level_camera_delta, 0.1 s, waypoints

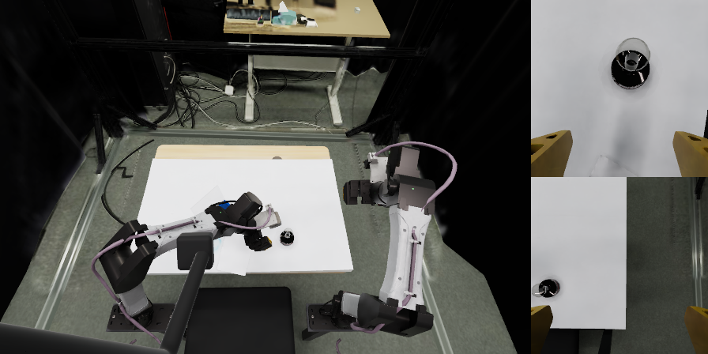R 308 670 403, 0 87 50, 100 -1 2, 94. L 24 889 376, 59 79 16, 28 -1 -96, 73. Camera 989, 2 83 56, 100 -3 0

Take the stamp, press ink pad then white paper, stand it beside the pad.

R500500500 L507492502502500497499
